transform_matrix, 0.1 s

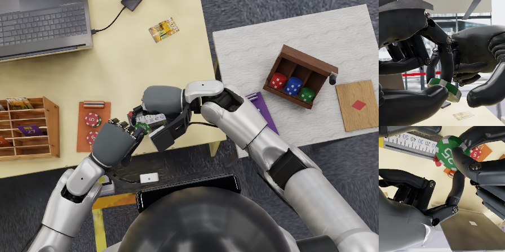R 343 49 212, -37 57 -74, 58 76 29, 45, tips 47 103 114, 43 151 124, 16 103 60, 2 115 66, -20 114 63. L 331 59 214, 52 -51 -68, -45 51 -73, 6, tips 58 -130 93, 44 -139 106, 21 -111 51, 1 -118 56, -19 -119 54. Camera 153 -28 1260, 16 -3 -99, -19 -98 0
right matrix: -0.722 0.585 -0.370 0.343 0.323 0.758 0.567 0.049 0.612 0.290 -0.736 0.212; gripper: 0.045; thumb: 0.047 0.103 0.114; index: 0.043 0.151 0.124; middle: 0.016 0.103 0.060; ring: 0.002 0.115 0.066; little: -0.020 0.114 0.063
left matrix: -0.722 -0.451 0.524 0.331 -0.690 0.513 -0.510 0.059 -0.039 -0.730 -0.682 0.214; gripper: 0.006; thumb: 0.058 -0.130 0.093; index: 0.044 -0.139 0.106; middle: 0.021 -0.111 0.051; ring: 0.001 -0.118 0.056; little: -0.019 -0.119 0.054

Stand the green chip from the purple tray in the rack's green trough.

right matrix: -0.721 0.587 -0.369 0.346 0.322 0.755 0.571 0.041 0.613 0.293 -0.733 0.221; gripper: 0.047; thumb: 0.047 0.103 0.113; index: 0.043 0.152 0.124
left matrix: -0.721 -0.452 0.525 0.331 -0.692 0.511 -0.510 0.059 -0.038 -0.731 -0.681 0.215; gripper: 0.000; index: 0.044 -0.138 0.106
